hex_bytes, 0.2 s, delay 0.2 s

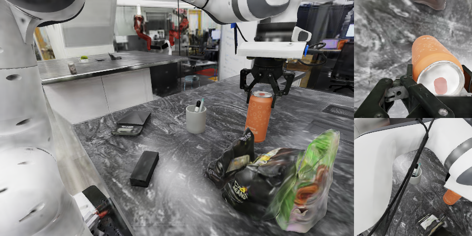R 248 213 501, -2 100 -2, -82 0 57, 66. Camera 385, -2 45 89, 100 4 0

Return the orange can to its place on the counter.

7ED7C986E805801811B2D
